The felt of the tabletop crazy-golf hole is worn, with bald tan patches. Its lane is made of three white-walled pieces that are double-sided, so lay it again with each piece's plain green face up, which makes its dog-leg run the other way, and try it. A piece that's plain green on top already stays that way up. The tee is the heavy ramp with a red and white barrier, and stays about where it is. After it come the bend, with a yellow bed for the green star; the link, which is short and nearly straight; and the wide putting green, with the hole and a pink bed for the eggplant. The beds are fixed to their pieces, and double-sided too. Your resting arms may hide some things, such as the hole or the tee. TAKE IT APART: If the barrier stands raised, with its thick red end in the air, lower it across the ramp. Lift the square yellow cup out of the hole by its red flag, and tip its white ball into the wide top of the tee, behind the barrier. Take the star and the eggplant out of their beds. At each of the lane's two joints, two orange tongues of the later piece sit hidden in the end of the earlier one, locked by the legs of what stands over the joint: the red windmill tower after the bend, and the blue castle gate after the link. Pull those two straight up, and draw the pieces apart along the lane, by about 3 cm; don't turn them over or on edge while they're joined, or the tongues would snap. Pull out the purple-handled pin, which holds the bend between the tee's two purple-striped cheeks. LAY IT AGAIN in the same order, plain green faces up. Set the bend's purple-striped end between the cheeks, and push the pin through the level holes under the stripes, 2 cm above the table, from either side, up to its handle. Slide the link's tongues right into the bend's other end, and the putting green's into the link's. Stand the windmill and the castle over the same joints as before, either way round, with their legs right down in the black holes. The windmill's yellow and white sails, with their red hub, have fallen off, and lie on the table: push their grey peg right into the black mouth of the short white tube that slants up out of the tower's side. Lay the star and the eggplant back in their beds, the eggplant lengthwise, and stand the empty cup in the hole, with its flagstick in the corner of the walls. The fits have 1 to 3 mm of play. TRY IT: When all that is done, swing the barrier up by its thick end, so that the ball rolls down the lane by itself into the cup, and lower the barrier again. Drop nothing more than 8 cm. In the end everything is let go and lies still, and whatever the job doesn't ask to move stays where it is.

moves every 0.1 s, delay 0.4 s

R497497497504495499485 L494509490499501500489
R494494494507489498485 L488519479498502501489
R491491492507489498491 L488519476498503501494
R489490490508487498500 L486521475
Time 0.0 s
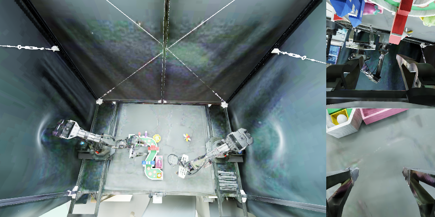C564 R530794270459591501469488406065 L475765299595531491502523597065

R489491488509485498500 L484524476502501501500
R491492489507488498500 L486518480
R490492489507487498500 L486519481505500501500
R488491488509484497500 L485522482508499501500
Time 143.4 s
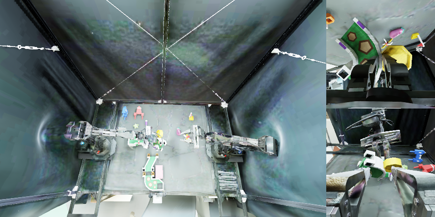C564 R533743315401516503497502400031 L496765319577563507513474596006

R479511496497498497500 L504489497494500488496
R480513498498499497500 L504490497494500489496
R480514498498499496500 L504490498493500488496
R484512497498499497500 L504493499496500492496
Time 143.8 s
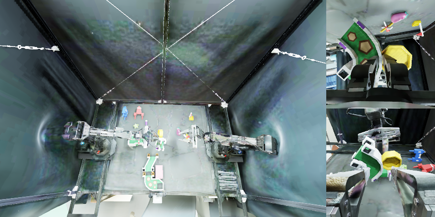C564 R530744315402517504497502400031 L498760317589545503504485599006

R486512498498499497500 L503495498496500493496
R487512498498499497500 L503496498496501494496
R487513498499499497500 L503496498495501494496
R486514497499499497500 L503497499496500494496
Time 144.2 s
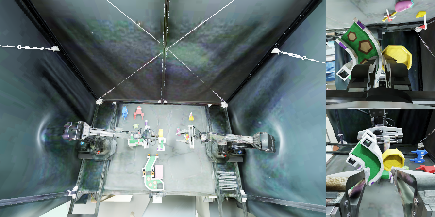C564 R525745315402518503497502400031 L499756316594533501502492600006

R486513497499499497500 L503498499496500494496
R488513496498499497500 L502500499496500495496
R491511497499499497500 L502502499498501497496
R493511497 L502504500
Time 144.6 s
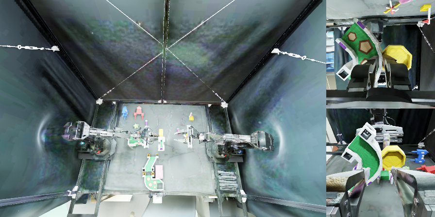C564 R522746315402518503497501400031 L499753316597525499502497600006

R494511497499499497500 L502504500
R494511497499499497500 L502504499
R494512497499499497500 L502504500
R495511498499499497500 L502504499
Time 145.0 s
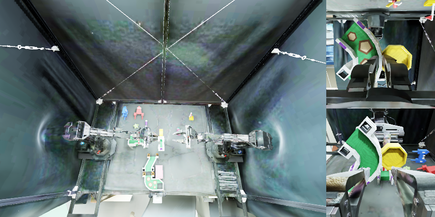C564 R520747315402518503497501400031 L499752315598520497503500600006

R495511497499498497500 L502505500
R495511497499499497500 L502504500
R495511499 L502504500
R495511499499499497500 L502504500
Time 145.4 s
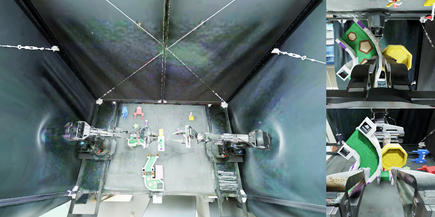C564 R520747315402518503497501400031 L499752315598520497503500600006

R495512498499499497500 L502505500
R495510499 L502504500
R495510499 L502504500
R495512499499499497500 L502503500
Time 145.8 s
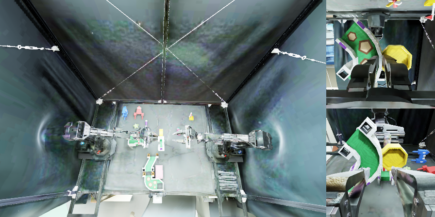C564 R520747315402518503497501400031 L499752315598520497503500600006

R495512499499499497500 L502504500
R495512499499500497500 L502504500
R495512499499500497500 L502505500
R495513500499500497500 L502504499
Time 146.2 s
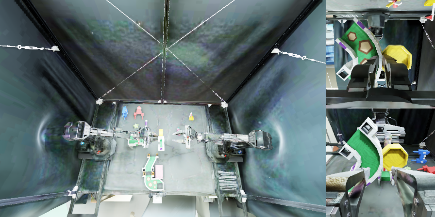C564 R520747315402518503498501400031 L499752315598520497503500600006

R496512498499499497500 L502504500
R496513497499499496500 L502504500
R496512498499499497500 L502503500
R496512498499499497500 L502503500
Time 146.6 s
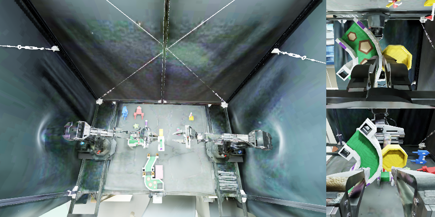C564 R520746315402518503497501400031 L499752315598520497503500600006

R495511498499499497500 L502503500
R496512498498499497500 L502505499
R495511498498499497500 L502502500
R496512498499499497500 L501502500
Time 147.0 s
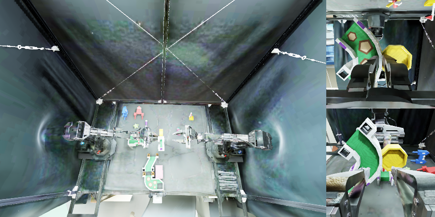C564 R520746315402518503497502400031 L499752315598520497503500600006

R496512499499500497500
R496512499499500497500 L501502500
R495512498499499497500 L501502500
R496513498499499496500 L501502500
